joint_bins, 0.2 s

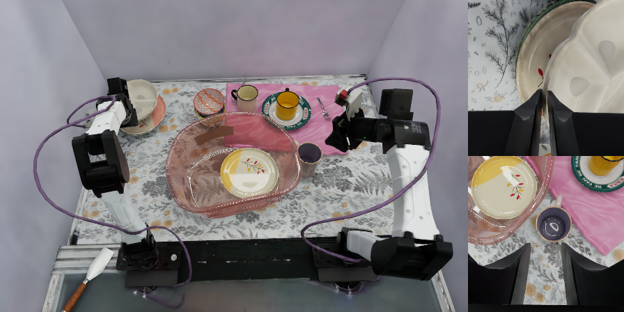R joints -8 66 75 -60 -41 -37, 270 -247 282, 57 58 -59, 71 -70 -2, 33. L joints 10 113 89 -39 -18 -92, 474 411 107, 38 38 -85, 86 19 47, 5. Camera -208 18 982, 51 1 -86, -1 -100 -2

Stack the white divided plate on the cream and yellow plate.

128 128 128 128 128 128 95 128 127 127 130 129 128 0
